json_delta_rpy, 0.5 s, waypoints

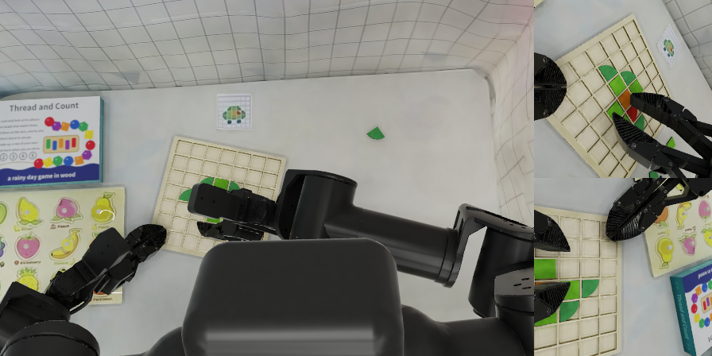R 242 112 44, 18 53 -83, 95 -32 0, 34. L 217 210 21, 41 -59 -70, -82 -57 0, 0. Camera 95 17 1264, 16 -2 -99, -10 -99 0

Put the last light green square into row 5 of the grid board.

{"right": {"position": {"x": 3.5, "y": 2.3, "z": 4.1}, "rotation": {"roll": 0.3, "pitch": -0.5, "yaw": -0.7}}, "left": {"position": {"x": -2.5, "y": 1.4, "z": -2.8}, "rotation": {"roll": 0.4, "pitch": 0.4, "yaw": 0.2}}}
